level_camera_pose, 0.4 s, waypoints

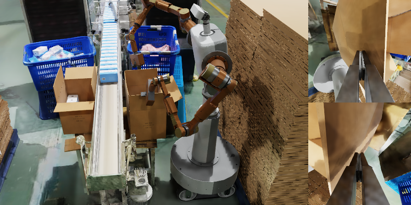R -109 1104 2033, 22 92 -32, -45 38 80, 0. L -45 1094 1648, -19 81 56, 0 -57 82, 0. Camera 1490, 0 56 83, 100 0 0
R473776758522592468455538580000 L489774662481581556500443582000

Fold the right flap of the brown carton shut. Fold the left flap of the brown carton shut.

R476782736512598482464521591000 L485781683485586549499451587000
